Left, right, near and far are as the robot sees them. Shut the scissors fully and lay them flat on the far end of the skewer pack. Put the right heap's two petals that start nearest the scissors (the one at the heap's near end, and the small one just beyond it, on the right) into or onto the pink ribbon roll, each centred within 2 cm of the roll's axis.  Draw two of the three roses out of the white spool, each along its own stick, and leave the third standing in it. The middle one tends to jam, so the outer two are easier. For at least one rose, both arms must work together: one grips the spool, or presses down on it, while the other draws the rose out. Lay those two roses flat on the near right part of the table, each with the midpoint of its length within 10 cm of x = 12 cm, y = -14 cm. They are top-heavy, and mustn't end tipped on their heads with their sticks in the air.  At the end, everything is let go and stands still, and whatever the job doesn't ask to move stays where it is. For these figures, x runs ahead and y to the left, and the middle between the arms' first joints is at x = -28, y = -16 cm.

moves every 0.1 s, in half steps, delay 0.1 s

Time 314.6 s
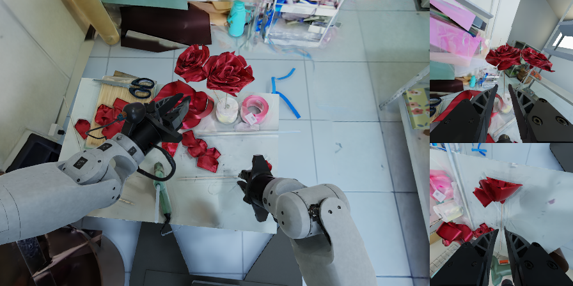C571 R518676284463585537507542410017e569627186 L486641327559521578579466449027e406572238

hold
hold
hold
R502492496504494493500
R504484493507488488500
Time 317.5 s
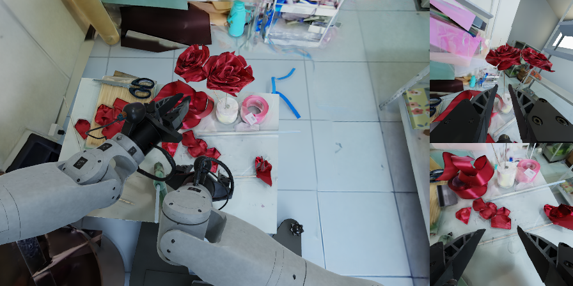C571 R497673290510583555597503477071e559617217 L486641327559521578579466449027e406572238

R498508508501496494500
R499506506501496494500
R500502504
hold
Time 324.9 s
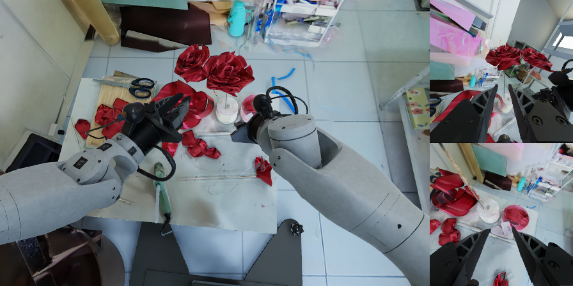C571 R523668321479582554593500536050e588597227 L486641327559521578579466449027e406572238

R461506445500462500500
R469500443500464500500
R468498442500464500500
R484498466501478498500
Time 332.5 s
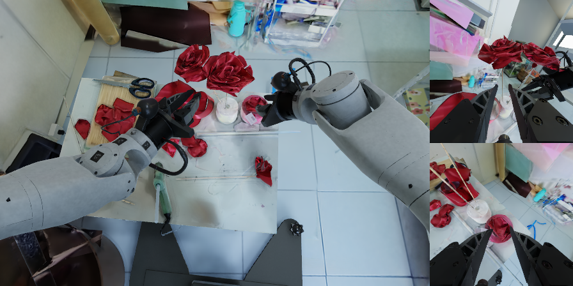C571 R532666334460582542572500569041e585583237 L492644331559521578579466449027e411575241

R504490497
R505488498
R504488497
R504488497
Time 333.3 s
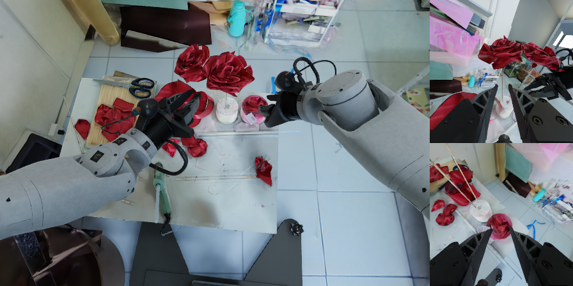C571 R534664332460582542572500569041e588582235 L492644331559521578579466449027e411575241

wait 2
R485490499506504506460 L498498499
R471482496512508511460 L498496499
R452494501520512518473
R442506514524514519493
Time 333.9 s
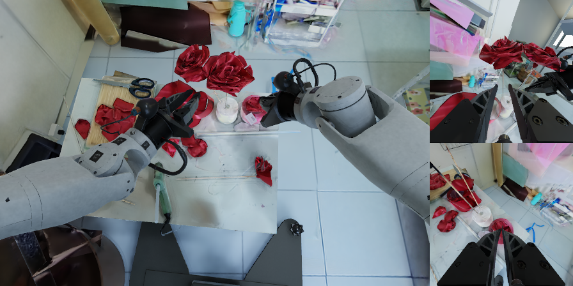C571 R530661334458576550576499565004e590584233 L492644331559521578579466449027e411575241

R444520502522516519500 L504498497
R450520496524520519500 L504498497
R458524482520520518500 L504498497
R463524476519522515500
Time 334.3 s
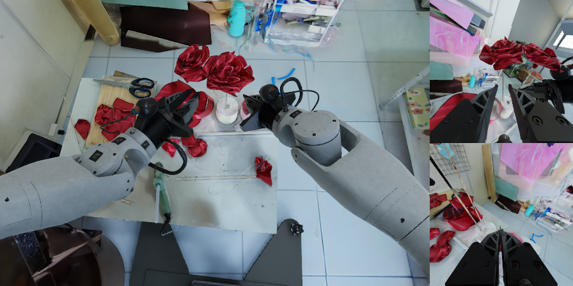C571 R521663336457559569584498554000e589594228 L492644331559521578579466449027e412575242

R470522479517518511500 L512504516498500504500
R475524482510512510500 L521508529
R489514492508510506500 L517502532501498503500
R495518497504506502500 L513504527
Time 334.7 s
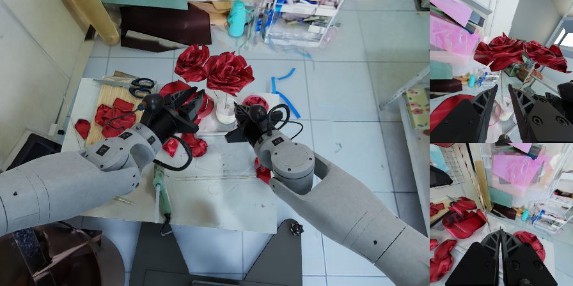C571 R515666333462547580590500543000e586602224 L495645334559522578580467449027e414575243

R495522502502504501500 L509508525
R498520504 L508506523499500502500
R500516500 L506506514
R499512502 L504502514
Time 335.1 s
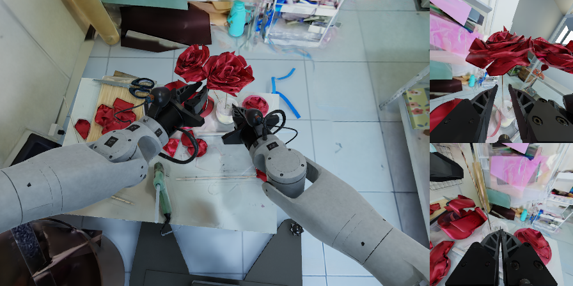C571 R515669333464546582592500540000e583604224 L497646338559524577580468449027e417576245

R497512501 L504502514
R498512499 L502504513
R498512499 L502504513
R497512501 L502504513
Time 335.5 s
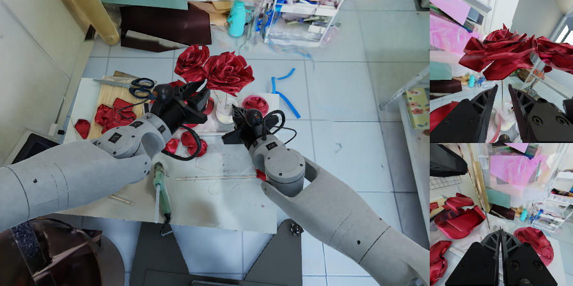C571 R515671334464546582592500540000e582604224 L499646339559524577580468449027e419577246

R497512501 L504504514
R498508499 L502502510
R499506497 L497502505
R499504497 L495502504
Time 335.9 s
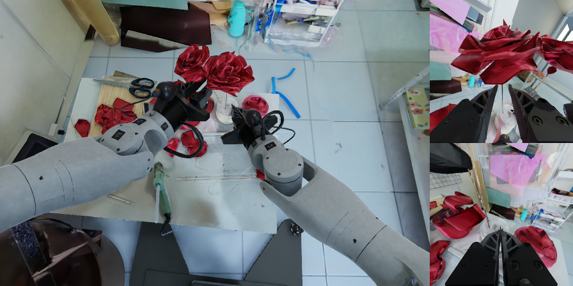C571 R514672334464545582592500540000e581605224 L500646341559524577580468449027e421578247

R499504497 L495502504
R499504497 L495502504
R499504497 L495502504
R499504497
R499504497
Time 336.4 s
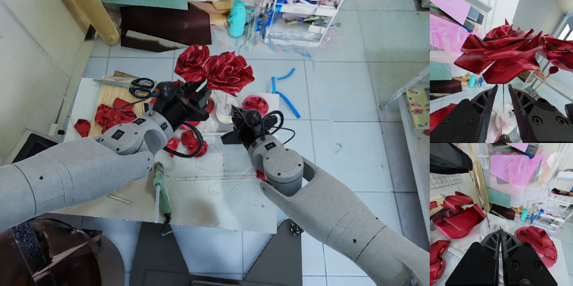C571 R514672334464545582592500540000e581605224 L499647341558524578580468450027e421578247

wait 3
R501506498 L503498499
R501508498 L504498497
R501508498 L504498497500500500472
R503506499 L505498496500500500472
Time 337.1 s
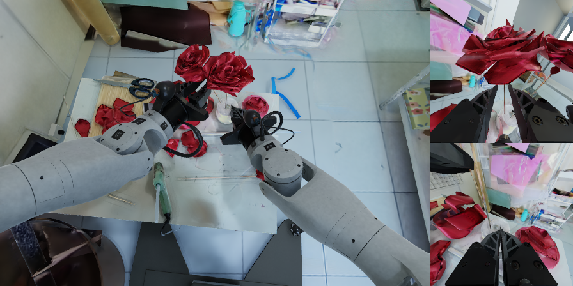C571 R514672334464545582591500540000e580605224 L499647342558524578580468450021e421578247

R504506497 L505498496500500500486
R506508497
R504508497
R504508497
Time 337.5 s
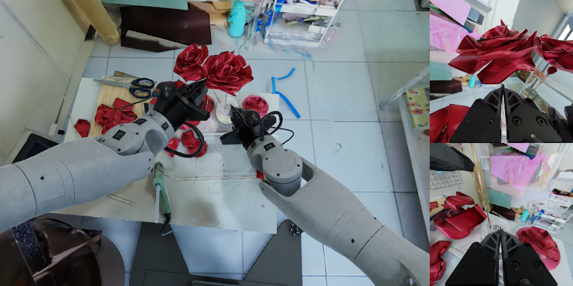C571 R513672334464545582591500540000e580605224 L500646341558524578580468450002e421578247

R504506497
R504506497
R504506497 L495486502
R504506497 L489470503
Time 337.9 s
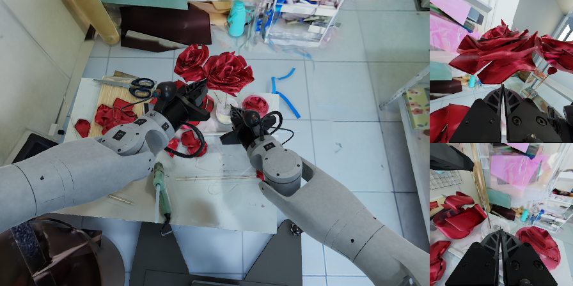C571 R513672334464545582591500540000e580605224 L500646341558524578580468450001e420577247

R505506498 L486456509
R506506497 L485452510
R506506497 L492468507
R505506498 L494472506
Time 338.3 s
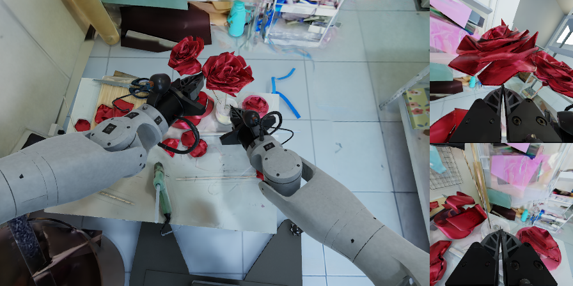C571 R513672334463545582591500541000e580605224 L497640342558524578581468450001e417573246

R505506498 L494470506
R505506498 L494470506
R505506498 L498478504
R505506498 L501482503
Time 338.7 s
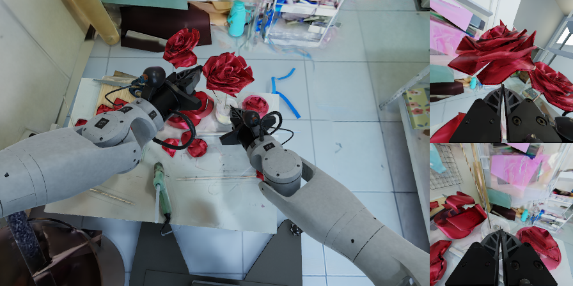C571 R513672334463545582591500541000e580605224 L495635343558524578581468450001e415571245

R505506498 L502484501
R505506498 L502484501
R505506498 L502486501
R505506498 L502486501
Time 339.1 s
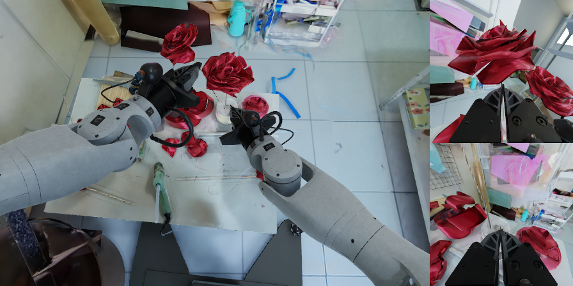C571 R513672334463545582591500541000e580605224 L494633343557524578581468450001e414569245

R505506498 L503486499
R505506498 L504486500
R505506498 L504490500
R505506498 L504494500
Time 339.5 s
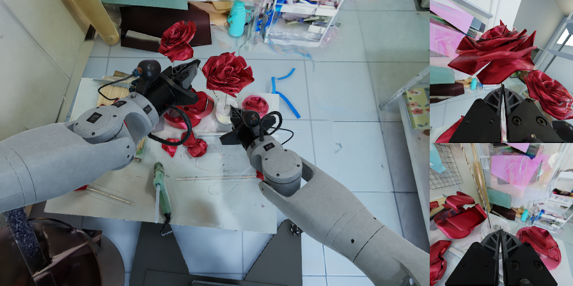C571 R513672334463545582591500541000e580605224 L494631343557524578581468450001e413568244

R505506498 L505498498
R505506498 L507498499
R505506498 L507496499
R505506498 L505496498
R505506498 L505498498
R505506498 L505498498
R505506498
R505506498
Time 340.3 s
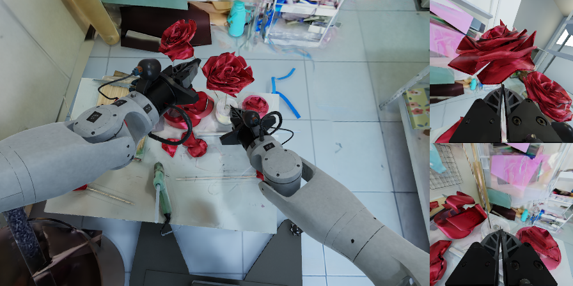C571 R513672334463545582591500541000e580605224 L494630343558524578581468450001e413568244

R505506498
R505506498
R504488500500502500500 L495484502
R502470501 L487466502502498501499
R511454488 L479468493497492496499
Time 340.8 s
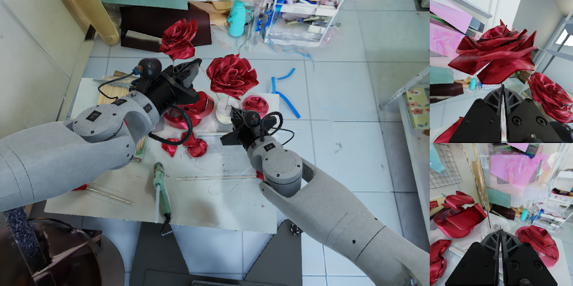C571 R514672333464546581592500540000e582605224 L494629343558524578581468450001e412567244

R521442477 L477482479490486493499
R540448476 L479500466484480487499
R548454478 L483506464482478483499
R534468491 L491508475488486489499
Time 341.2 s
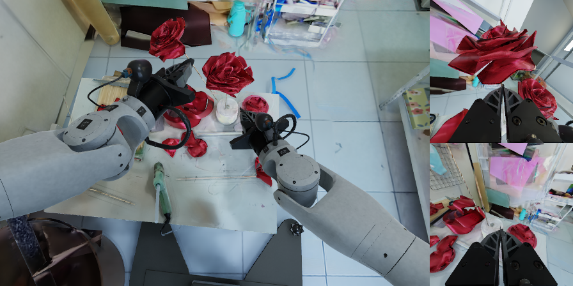C571 R521665328465546581592500540000e591601220 L490625338550526582583459462001e408565240

R535472494 L495514475488484489499
R546468491 L495522468484478483499
R558464488 L502530458481478481499
R548460483 L501534460480476482499
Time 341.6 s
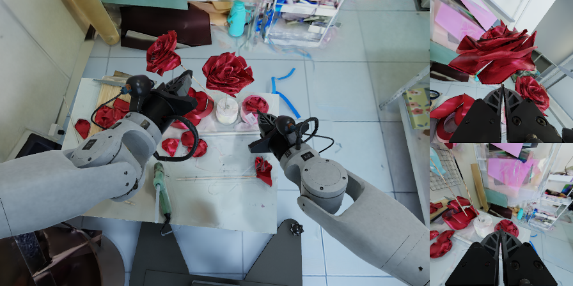C571 R531661325465546581592500540000e600598215 L490628333542530586582446479001e406567239

R540458481504498502540 L509532457479476480499
R538458480504498502540 L516534454479478480499
R534460479504500502540 L519536451476480481499
R533462481502500501530 L522536451476482481499
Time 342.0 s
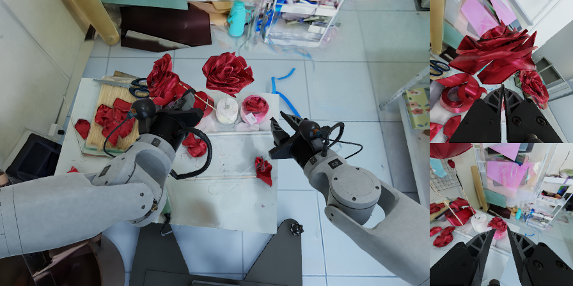C571 R541655320464546581592500540036e608593208 L491634325531538587574433502001e407571239

R529466484502500501516 L527534449475484480499
R531468489504500502506 L530536444472484480499e509538496
R529472493 L532534440471484482499e510540494
R531476494 L534538437471486482499
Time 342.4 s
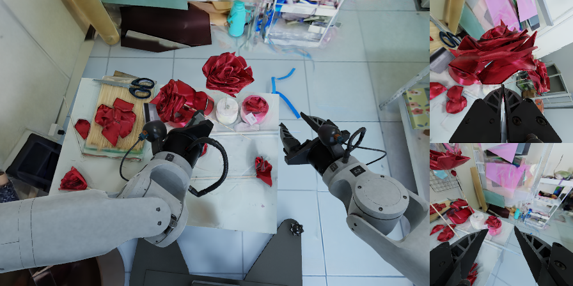C571 R548651316465546581592500540059e613588203 L496640314526549583563426525001e409576239

R514482499 L523522462482494491499
R511484501 L519522460481494492499
R516482500 L521528448474488489499
R515484501 L522522459482494491499e506532489
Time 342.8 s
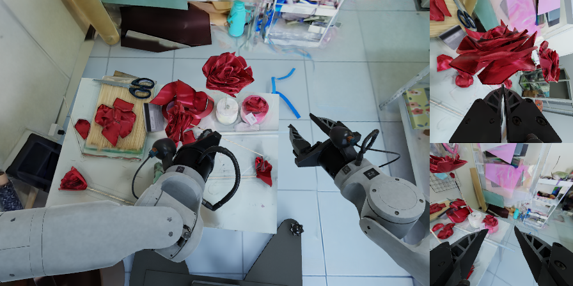C571 R553650315465546581592500540059e616586201 L501645305525560576553426541001e411581239

R510486503 L517524459481494492499e505536487
R511484501 L514536444471488491499
R510486503 L515526456479492493499
R502486505 L511524458480490494499
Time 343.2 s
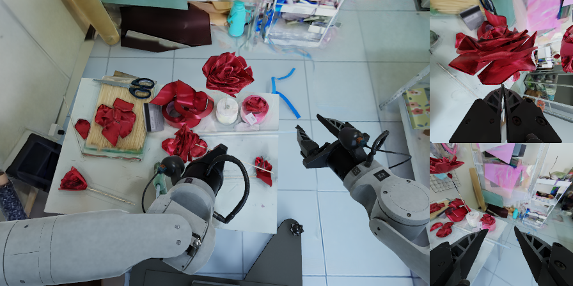C571 R556649314465546582592500540059e617584199 L504650296524570567546431556001e413586238

R497488505 L510534444472486494499e510536485
R497488505 L511524458480492494499e507534483
R497488505 L506528460480490494499
R497488505 L500540445472484497499
